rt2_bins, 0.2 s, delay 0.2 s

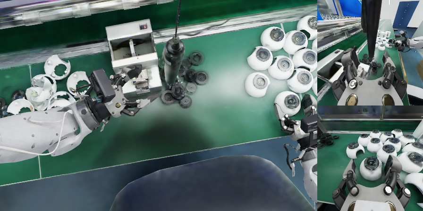R 309 -385 38, 99 12 -11, 12 -99 0, 88. L 393 12 187, 32 -94 6, -95 -32 3, 69. Camera 199 20 921, 18 -3 -98, -17 -98 0

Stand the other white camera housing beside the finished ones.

0 121 127 148 128 128 128 69 128 128 128 128 128 128 107
